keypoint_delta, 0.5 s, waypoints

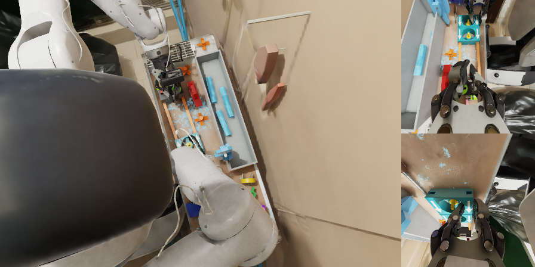R -52 1035 87, -3 99 10, -95 0 -32, 19. L -91 961 302, 27 56 -78, -94 0 -33, 0. Camera 1056, 0 98 19, 100 0 0

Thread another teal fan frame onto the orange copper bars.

R500500500482500494518500506 L469550579504486492504486493
